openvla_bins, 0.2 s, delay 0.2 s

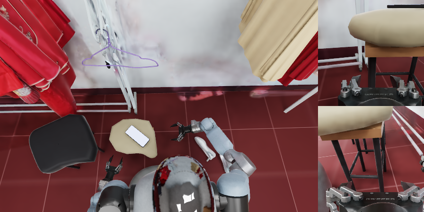R 83 206 1357, -85 26 46, 1 -86 51, 103. L -291 358 1271, 20 -69 70, 98 20 -9, 65. Camera 1631, 0 -39 -92

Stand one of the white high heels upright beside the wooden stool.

147 136 133 120 144 133 255 128 128 128 128 128 128 163
